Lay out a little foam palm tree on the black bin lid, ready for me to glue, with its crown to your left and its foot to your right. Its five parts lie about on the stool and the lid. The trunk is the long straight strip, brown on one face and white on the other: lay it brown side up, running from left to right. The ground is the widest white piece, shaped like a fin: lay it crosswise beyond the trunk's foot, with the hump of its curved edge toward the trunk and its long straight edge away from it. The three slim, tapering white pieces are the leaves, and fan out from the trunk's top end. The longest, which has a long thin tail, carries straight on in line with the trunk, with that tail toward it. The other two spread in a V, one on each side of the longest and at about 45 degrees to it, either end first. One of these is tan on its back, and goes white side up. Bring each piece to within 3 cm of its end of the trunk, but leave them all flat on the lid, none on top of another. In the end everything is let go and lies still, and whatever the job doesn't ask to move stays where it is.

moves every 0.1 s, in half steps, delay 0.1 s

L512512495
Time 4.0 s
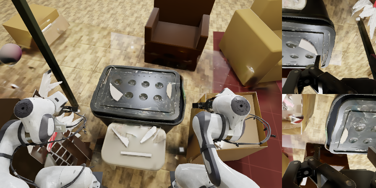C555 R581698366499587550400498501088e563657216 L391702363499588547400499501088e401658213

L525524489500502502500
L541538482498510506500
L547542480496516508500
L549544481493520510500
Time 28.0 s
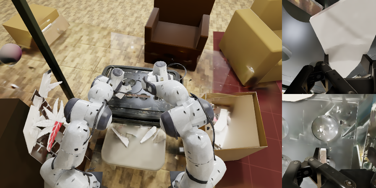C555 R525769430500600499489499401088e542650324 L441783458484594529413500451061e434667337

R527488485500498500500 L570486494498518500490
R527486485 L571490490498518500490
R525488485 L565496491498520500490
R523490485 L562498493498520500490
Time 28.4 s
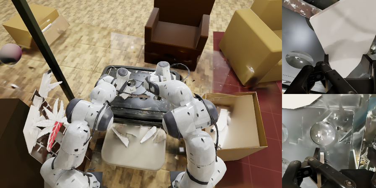C555 R529766428500600499490499400088e544647322 L455781457488595530407500463061e436667336

R525488485 L566500493498518500490
R525488485 L566500493498518502490
R525488485 L566500495498518502490
R525490485 L566498495500518500490
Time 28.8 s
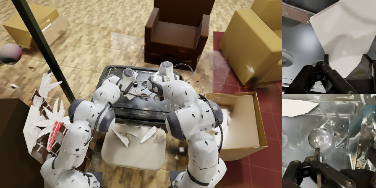C555 R534764425500600499490499400088e547644319 L470781455493595530403500477061e439668336

R525490485 L564498495500520500490
R525488485 L564500493500520500490
R525488485502498500500 L566500493500518500490
R525488485 L568500496500518502490
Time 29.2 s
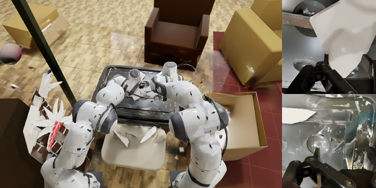C555 R539762422500600499491499400088e550642317 L484781454498595531400501491061e441671336

R525490485 L568498496500520502490
R525488487 L566498495500520502490
R525488487 L564500495500518500490
R525488483 L566500495502518500490
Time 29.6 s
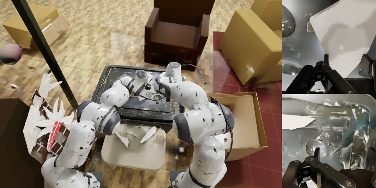C555 R544759420500600500491500400088e553639314 L499781453502595531400500505061e445675337

R525488483 L568500494502520500490
R525488483 L568500494502520502490
R525488485 L566500495502518502490
R525490485 L568502496502518502490
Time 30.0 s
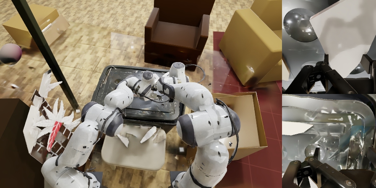C555 R550757417500600500491500400088e556637310 L514782451507594532402501520061e448680337

R525488485 L566510493502518500490
R525490485 L562514495502516500490
R515492489 L536510500502508502490
R513494491 L524518499500504502490
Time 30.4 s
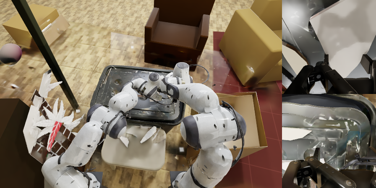C555 R555755415500600500491500400088e559636307 L528784450511594532405501531061e452689338

R513494491500498500500 L520524499
R517492489 L524532499
R511494491 L516518499
R510494493 L504510500
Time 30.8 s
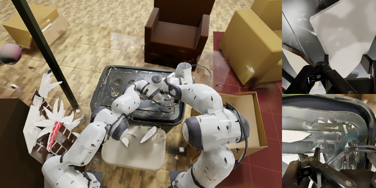C555 R557754413500600500492500400088e560635306 L532790450512594532405501532061e454696339

R513494491 L496512500
R517492489 L498520500
R511494491 L500514502
R508496494 L500502502502500502519
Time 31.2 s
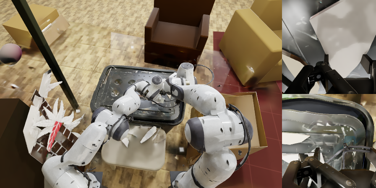C555 R560752412500600500492500400088e562634304 L531793450511594532405500532061e454698339

R510496495 L500498500500500502519
R515494491 L500498498500500502519
R515494489 L500500498500500500512
R506496492
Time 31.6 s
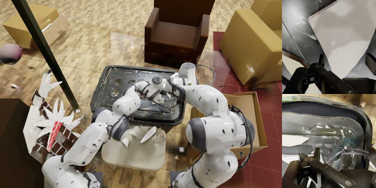C555 R562752411500600500492500400088e563634303 L531793450511594532405500532078e454699339

hold
hold
hold
hold
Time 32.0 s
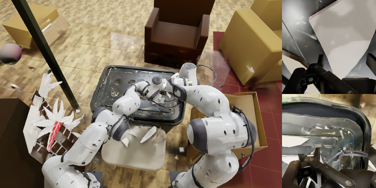C555 R562751411500600500492500400088e563633302 L531793450511594532405500532080e454698339

hold
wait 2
L498476498
L494454494
L479446473498498500500
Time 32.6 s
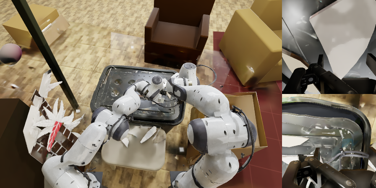C555 R562751410500600500492500400088e563633302 L531788450511594532405500532080e453693338

L464460454498494500500
L457480444496486498508
L457488444494482496508
L459494444492482496505
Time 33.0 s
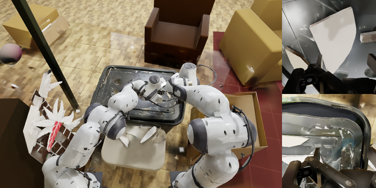C555 R562751410500600500492500400088e563633302 L524782441510595530403502525085e451678334

L457496446492482496500
L457500444492480496500
L459500444494480496500
L459500442494480498500
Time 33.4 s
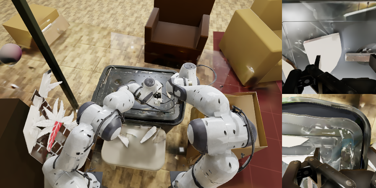C555 R562751410500600500492500400088e563633302 L515781430509596526401506510088e447666328

L459500442492480498500
L459498444492480496500
L457500446494480496500
L457500444494480498500
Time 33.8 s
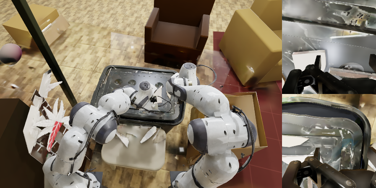C555 R562751410500600500492500400088e563633302 L506781418507597522401509494088e444657323

L461500442494480498500
L461498444494482498500
L459500446494482498500
L459498446492480498500
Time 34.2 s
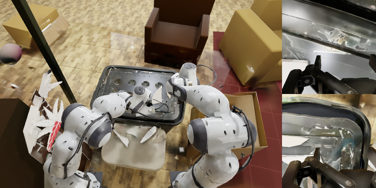C555 R562751410500600500492500400088e563633302 L497781406505598518403509479088e440650316

L461498446494480498500
L459498444494480500500
L461500444494480500500
L461500446494480500500
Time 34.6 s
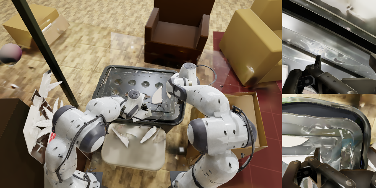C555 R562751410500600500492500400088e563633302 L488781394504599513407509463088e435644311

L459498446494480498500
L459498444494480498500
L461498444494480500500
L461500446494480502500
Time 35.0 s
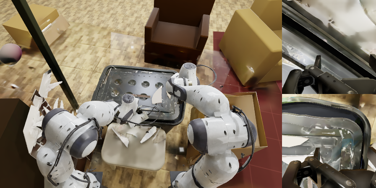C555 R562751410500600500492500400088e563633302 L478781383503600509415507449088e430639305

L461498446494480502500
L459498446496480500500
L459498446496480500500
L459504446496480502500
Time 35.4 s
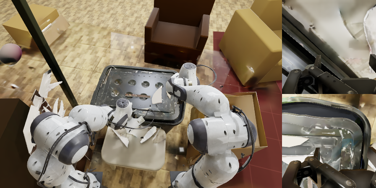C555 R562751410500600500492500400088e563633302 L468781369502600504425504434088e423635298

L461506450494482502500
L478504471498490502500
L481508475498492500500
L481514475498492502500
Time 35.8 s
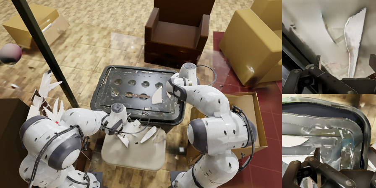C555 R562751410500600500492500400088e563633302 L462783362500600501432501427088e419633295

L478516471498492500500
L489506485
L496510494
L498518496
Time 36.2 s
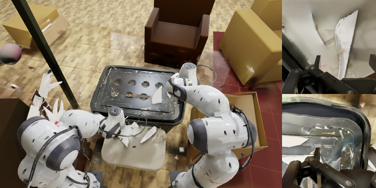C555 R562751410500600500492500400088e563633302 L459785357500600500435500424088e418633294

L498522496500500500500
L500518496
L502512498
L500512498
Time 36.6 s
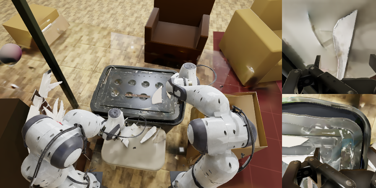C555 R562751410500600500492500400088e563633302 L458789356500600500436500424088e421634296

L500514498
L500514498
L502508500
L502502502
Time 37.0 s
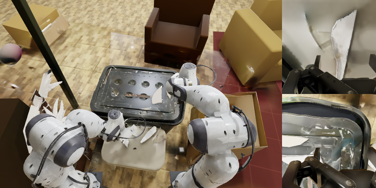C555 R562751410500600500492500400088e563633302 L457791355500600500436500424088e422634297

L504500504
hold
hold
hold
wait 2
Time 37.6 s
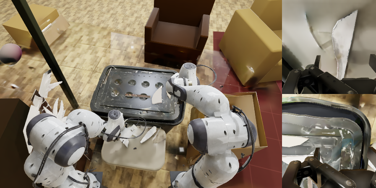C555 R562751410500600500492500400088e563633302 L457791355500600500435500424088e423634298

hold
hold
L498514500500498500471
L498526502500498500471
L498534504500500500475
